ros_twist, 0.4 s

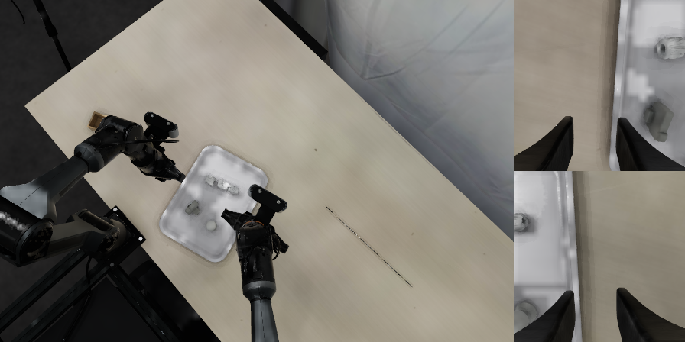R 271 72 97, 13 18 -98, 29 -95 -13, 30. L 200 322 101, 5 -13 -99, 31 -94 14, 30. Camera 221 10 1023, 15 17 -97, 73 -68 0

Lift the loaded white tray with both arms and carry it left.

finished: true
